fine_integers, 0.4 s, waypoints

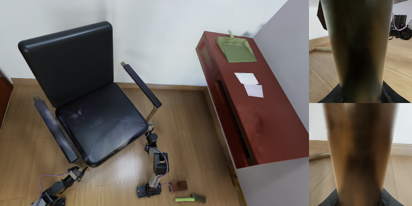R 510 -334 186, 97 24 -2, 24 -97 -3, 30. L 198 114 244, 66 -75 -1, -75 -66 0, 31. Camera 6 -2 1460, 46 -30 -84, -15 -95 26
50962,-33368,18590,-21057,-2180,-20536,3031,19827,11389,24431,17273,-7821,17166,3059

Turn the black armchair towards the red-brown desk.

52173,-31659,18671,-20654,-2957,-20148,2481,18173,9649,24416,17026,-8187,16978,2834
